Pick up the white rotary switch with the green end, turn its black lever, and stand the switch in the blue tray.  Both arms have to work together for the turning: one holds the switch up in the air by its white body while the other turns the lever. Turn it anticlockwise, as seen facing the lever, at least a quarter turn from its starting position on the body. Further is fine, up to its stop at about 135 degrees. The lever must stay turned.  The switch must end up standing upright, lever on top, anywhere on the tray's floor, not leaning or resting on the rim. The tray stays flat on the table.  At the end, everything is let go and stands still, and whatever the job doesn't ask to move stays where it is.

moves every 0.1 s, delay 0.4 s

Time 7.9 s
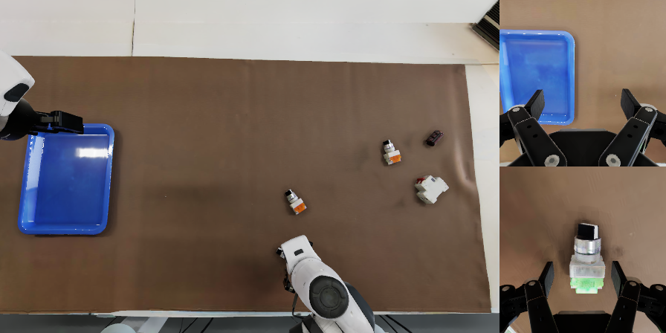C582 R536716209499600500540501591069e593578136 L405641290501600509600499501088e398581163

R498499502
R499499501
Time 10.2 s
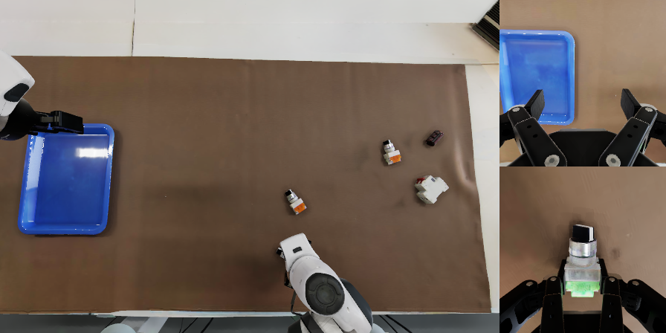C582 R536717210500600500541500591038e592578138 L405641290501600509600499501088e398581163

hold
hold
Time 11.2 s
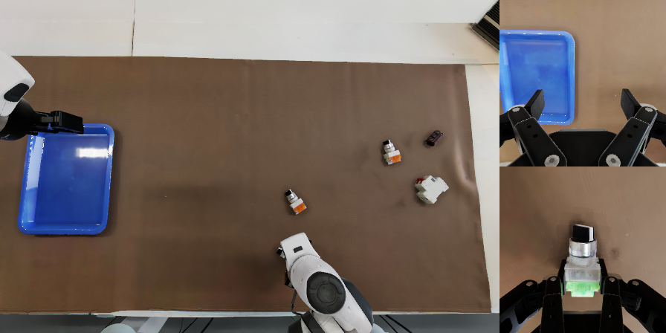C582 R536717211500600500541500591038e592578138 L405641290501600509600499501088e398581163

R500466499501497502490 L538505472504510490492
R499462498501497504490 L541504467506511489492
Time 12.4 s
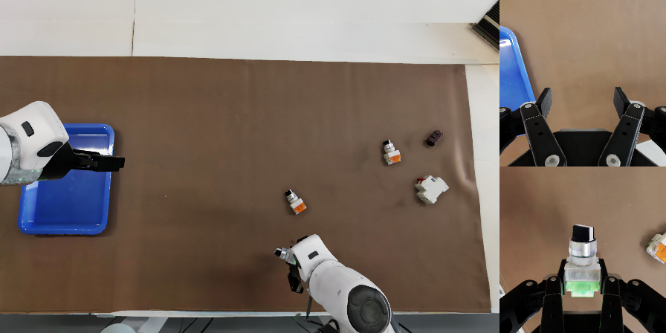C582 R532696215482598506530500595038e602578124 L430644274525596512595478478072e399578146

R473484520502492513490 L539503469507510488494
R477489518501494510490 L530502473506507490500
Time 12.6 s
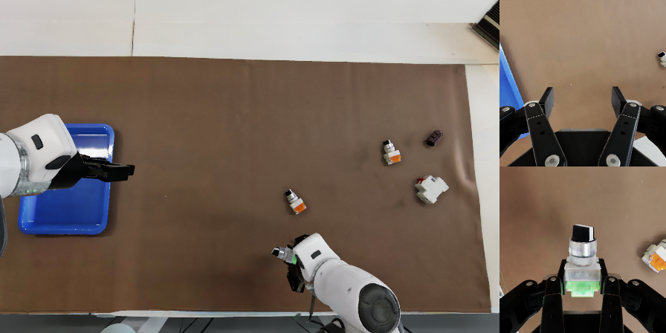C582 R529694217475597506526500596038e604578124 L435645271530595512593474473069e399578143

R476491520501494509490 L530502472506507490494
R473493522501493510490 L532502471506508490494
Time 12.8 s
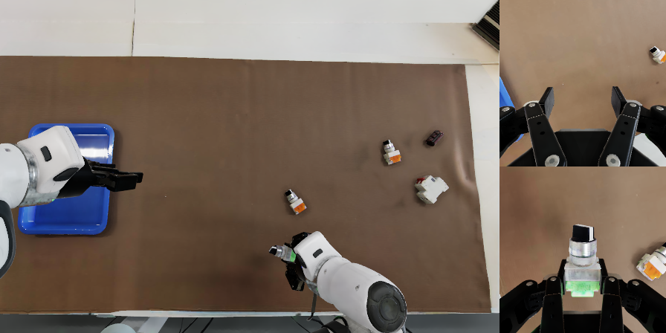C582 R527692218470595507523500597038e605578124 L440646267534593512590471469067e399578140

R469492525501492512490 L537502469507509488494
R474497523500494508490 L529502474506507491500
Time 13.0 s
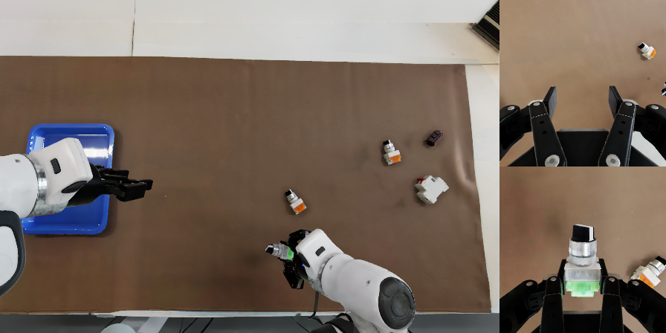C582 R524688220463592507519500598038e606578125 L445647264540591512587467464063e398578138

R474497525500494508490 L529502473506507490494
R472496525500494509490 L531502472506508489494
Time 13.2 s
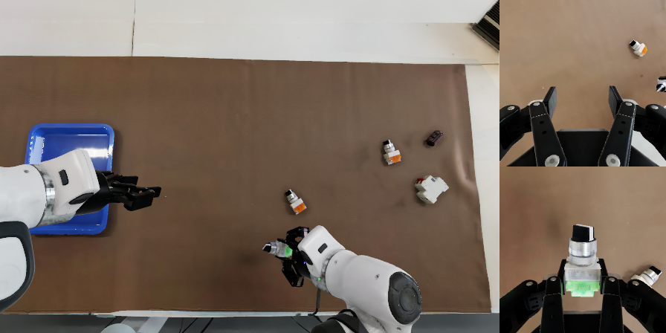C582 R522685222457590507516500599038e607578127 L450647260544589511584464460061e398578135

R469493526499492511490 L536502469507509488494
R475496522499494508490 L528502475506507490500
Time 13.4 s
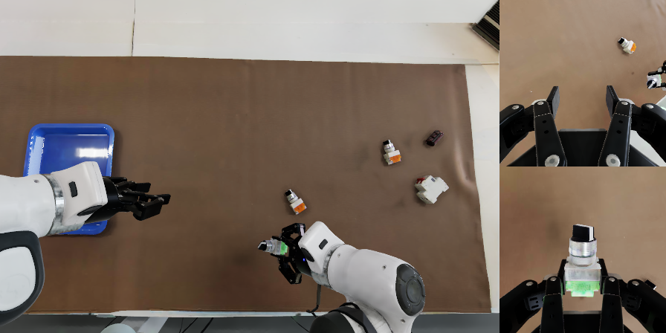C582 R518683225450587506512500599038e607578129 L455648257549587510580460455058e398578133

R477497521498494507490 L529504476506507490495
R478498519498494507490 L532505477506508489495
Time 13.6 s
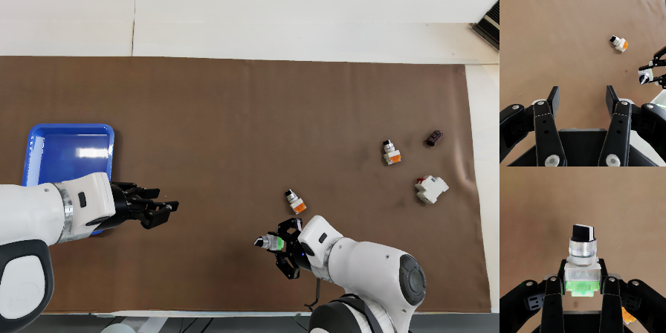C582 R515681227446584506509499600038e606578132 L460649253553585509576458451055e397578131

R476497519498493508490 L537508475507509488495
R480500516498495506490 L528507480506506491500
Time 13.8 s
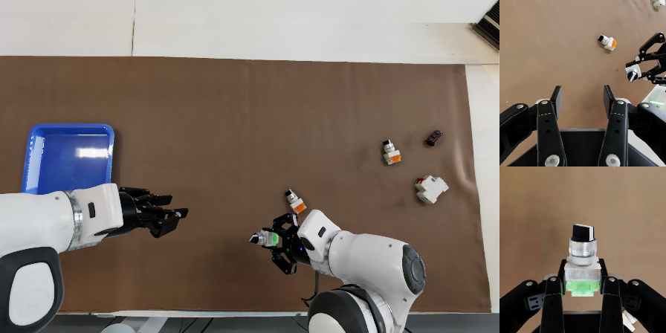C582 R512679230440580505505498600038e605577135 L465650250557581508572455447052e396578130

R484503515498496503490 L527510484505505492494
R486506512497497502490 L525511488505504492494
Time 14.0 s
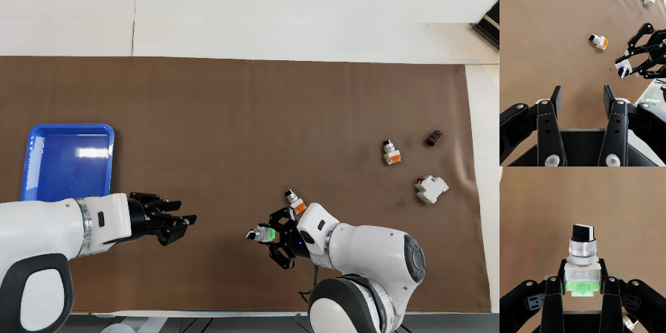C582 R509677233436577503503498600038e603577137 L470651247561579507567453443049e396578129

R488506509497497501490 L526511491504504492494
R489506508497497501490 L524513493504504494500
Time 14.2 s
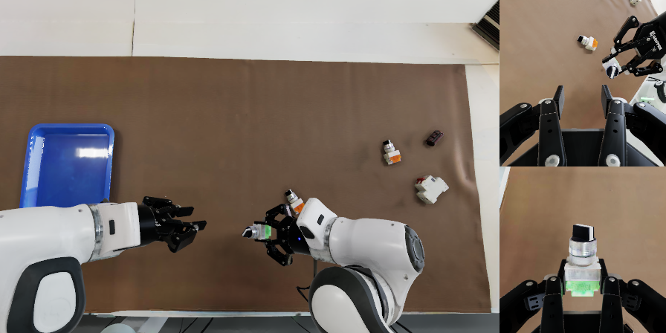C582 R507675235432574501500498600038e602577139 L476652243565575505562451439047e395578129

R490507508498498501490 L521512496503503495500
R492508507 L515508499503502496500
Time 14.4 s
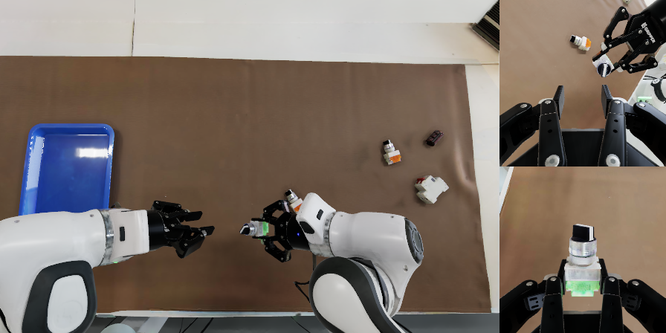C582 R505674236431572500498498600038e601577141 L480654241568573504558449436044e395578129

R493509506 L513507501502500497500
R494509505497499498490 L511506502502499498500
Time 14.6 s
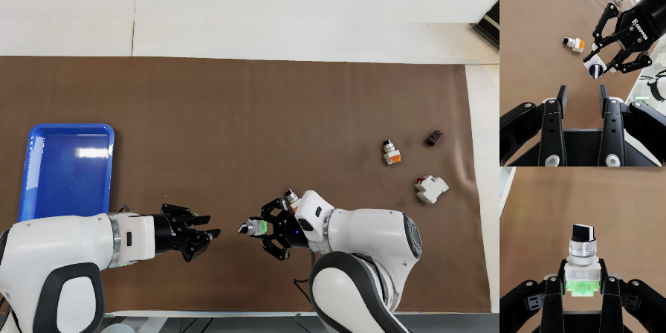C582 R504674237430571499497498600038e600578142 L483656239571571503555448434040e395578129

R494509504497499498490 L512506502502499498500
R495509505 L512506502
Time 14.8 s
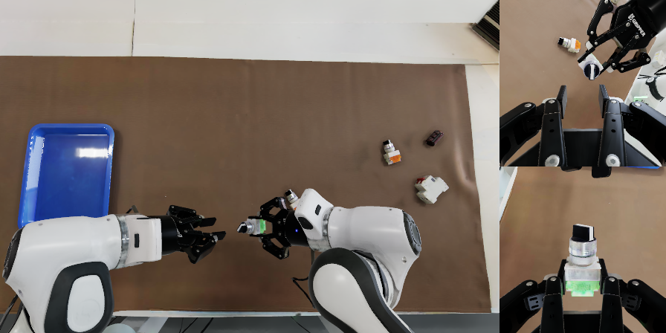C582 R504673237429570499496498600038e599578143 L486657238572569502552448433040e395578131

R497508504 L512507502
R499505502 L512507502
